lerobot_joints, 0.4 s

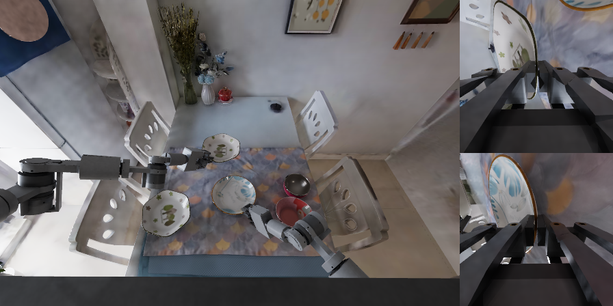R joints 97 -101 -106 -84 -6 47 96, 479 -62 59, 57 34 -75, -65 -37 -67, 4. L joints 40 71 -6 -73 -11 38 19, 714 105 131, 58 -40 -71, -59 40 -70, 4. Torso joints 67. Base. Camera 106 -3 888, 65 1 -76, 1 -100 -1
{"right_j1.pos": 97.2, "right_j2.pos": -101.4, "right_j3.pos": -105.7, "right_j4.pos": -83.5, "right_j5.pos": -5.8, "right_j6.pos": 47.2, "right_j7.pos": 96.1, "right_grip.pos": 6, "left_j1.pos": 39.7, "left_j2.pos": 71.1, "left_j3.pos": -6.5, "left_j4.pos": -73.1, "left_j5.pos": -10.6, "left_j6.pos": 38.0, "left_j7.pos": 18.6, "left_grip.pos": 5, "t1.pos": 67.2, "forward.pos": 0.0, "left.pos": 0.0, "turn_left.pos": 0.0}

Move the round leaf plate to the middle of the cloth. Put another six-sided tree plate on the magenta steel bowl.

{"right_j1.pos": 100.0, "right_j2.pos": -99.6, "right_j3.pos": -108.4, "right_j4.pos": -82.0, "right_j5.pos": -5.1, "right_j6.pos": 48.2, "right_j7.pos": 99.4, "right_grip.pos": 0, "left_j1.pos": 38.0, "left_j2.pos": 70.9, "left_j3.pos": -5.2, "left_j4.pos": -70.5, "left_j5.pos": -13.7, "left_j6.pos": 34.5, "left_j7.pos": 20.8, "left_grip.pos": 0, "t1.pos": 67.2, "forward.pos": -0.2, "left.pos": 0.0, "turn_left.pos": 0.0}
